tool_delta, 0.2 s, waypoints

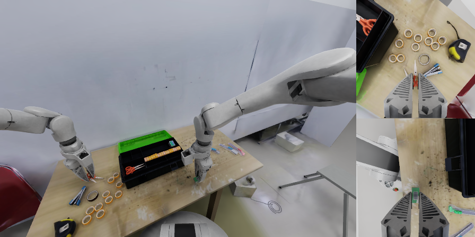R 103 605 430, 0 100 0, -34 0 94, 23. L -463 600 431, 1 100 0, -48 1 -87, 16. Base. Camera 672, 0 50 87, 100 1 0

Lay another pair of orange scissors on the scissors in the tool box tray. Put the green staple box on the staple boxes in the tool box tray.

R499500500500500500496 L500500500500500500496 B500500500
